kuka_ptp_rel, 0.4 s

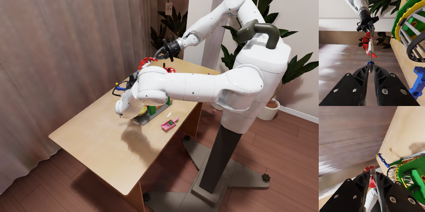R joints 34 -57 -77 -90 -150 34 28, 553 -96 285, 53 79 -32, -42 -8 -91, 10. L joints -7 -55 63 -73 1 -26 66, 561 98 260, 50 -86 9, 1 -10 -99, 11. Camera -54 745 856, 41 -59 -69, -82 -57 0

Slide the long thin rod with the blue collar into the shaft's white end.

R: PTP_REL {A1 0.02, A2 0.02, A3 -0.01, A4 -0.01, A5 0.07, A6 0.00, A7 -0.02}
R: GRIP(0.0)
L: PTP_REL {A1 -0.28, A2 -0.62, A3 -0.44, A4 -1.09, A5 -0.89, A6 1.14, A7 -0.88}
L: GRIP(0.0)
